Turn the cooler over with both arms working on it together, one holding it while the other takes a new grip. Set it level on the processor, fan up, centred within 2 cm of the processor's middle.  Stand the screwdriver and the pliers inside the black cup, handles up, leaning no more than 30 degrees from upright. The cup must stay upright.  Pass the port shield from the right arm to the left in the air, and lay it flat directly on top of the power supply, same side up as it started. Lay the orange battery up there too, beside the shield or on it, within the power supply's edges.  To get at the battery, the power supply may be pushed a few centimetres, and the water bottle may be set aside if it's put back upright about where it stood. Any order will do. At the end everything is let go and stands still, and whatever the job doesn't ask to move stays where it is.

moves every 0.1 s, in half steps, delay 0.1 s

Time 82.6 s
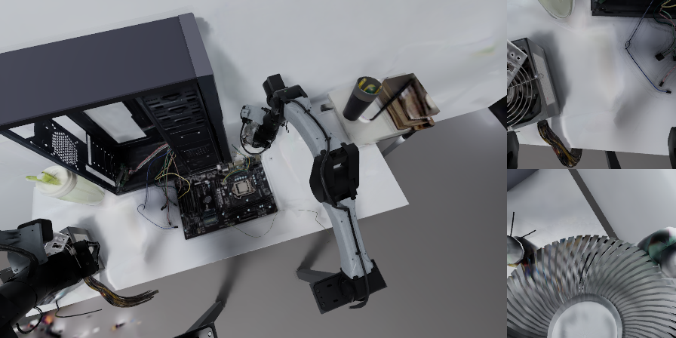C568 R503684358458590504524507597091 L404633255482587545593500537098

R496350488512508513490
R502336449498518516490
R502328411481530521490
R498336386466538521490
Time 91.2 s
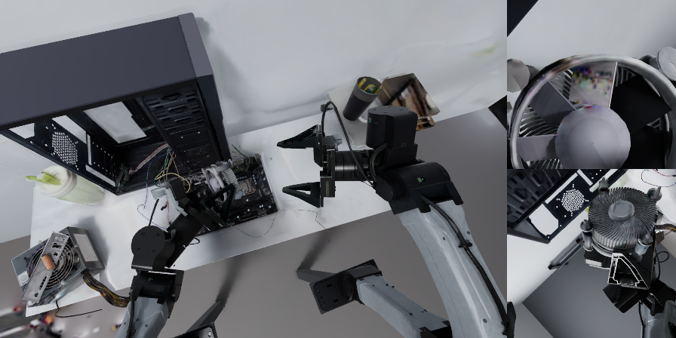C568 R514607295404527508515572433098 L484630293558510581556423470093

R512514513493508497500 L529550513468494556490
R510514512493508497500 L529558520461492562490
R510514512493508497500 L528574528454490566490
R507514509493506497500 L525590529448488568490
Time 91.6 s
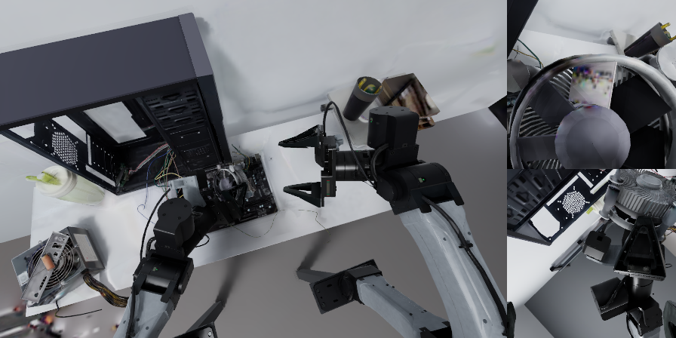C568 R515607295404527509514572432098 L488640295545549575578437494093

R505510508494504498500 L523594530447486567490
R502506505 L519590529448484564490
R501506503 L517586528449484560490
R499504502 L514584525456484549490
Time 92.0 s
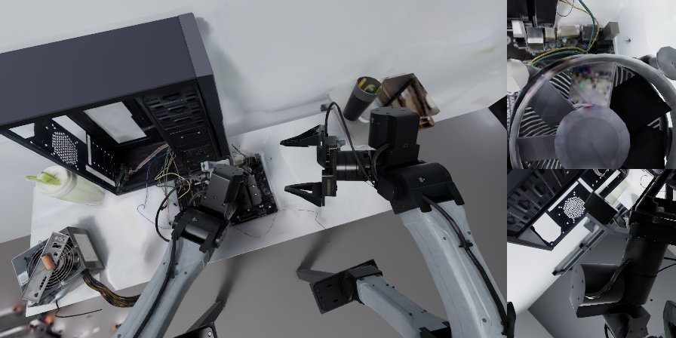C568 R515608296405528511513570430098 L491656299514584553595473518093

R499504502 L516584521463486541490
L511578511476490525490
L510574502486494514490
L506564496492498505490
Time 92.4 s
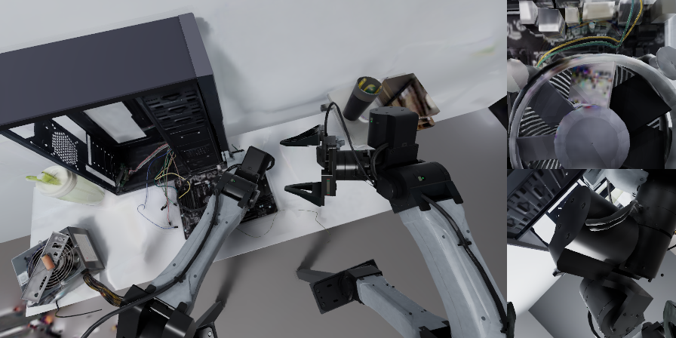C568 R515609296405528511513570430098 L492668304492593537596498527093

L508560497493500502490
L504562491489502502490
L498568489486502503490
L499566485484504502490
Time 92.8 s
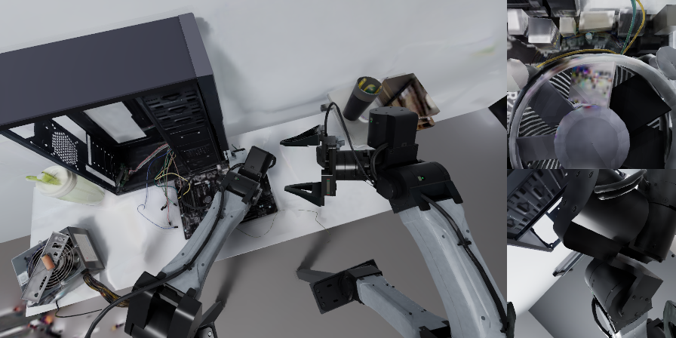C568 R515609296405528510513570429098 L493672308491592539596498529093

L499560485485504501490
L496554481487504501490
L498550482487504501490
L498546476485506501490
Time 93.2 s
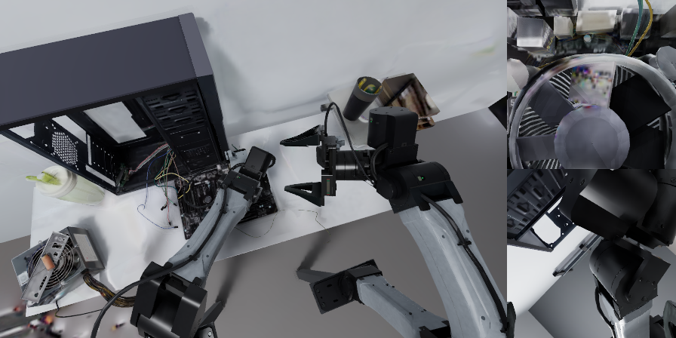C568 R515609296405528510513570429098 L492676310490592539596498529093

L498546471484506502490
L498542471484506502490
L500540472484506502490
L500540472484506502490
L500540472485506501490
